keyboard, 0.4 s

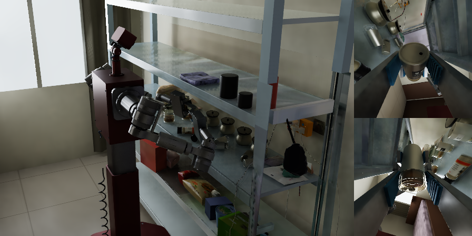R 81 703 1968, -30 -15 94, 16 97 20, 39. L 93 691 2015, 65 5 -76, -16 -96 -21, 39. Base. Camera 863, 0 34 94, 100 0 0

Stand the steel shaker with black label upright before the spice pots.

R> a2 r5 i2 x11 L> d1 r6 i2 x12
